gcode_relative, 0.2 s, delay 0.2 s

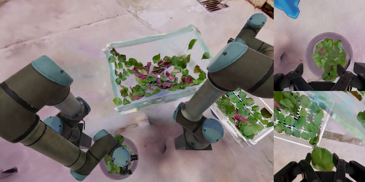R 537 -686 598, 21 -26 -94, 69 72 -5, 60. L -131 41 372, 0 0 -100, -8 100 0, 85. Camera -164 -12 1363, 45 -1 -89, 1 -100 2

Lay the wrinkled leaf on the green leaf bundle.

T1 G91 G1 X-66.8 Y-19.9 Z-65.2 A7.8 B5.5 C-6.7 S60.4
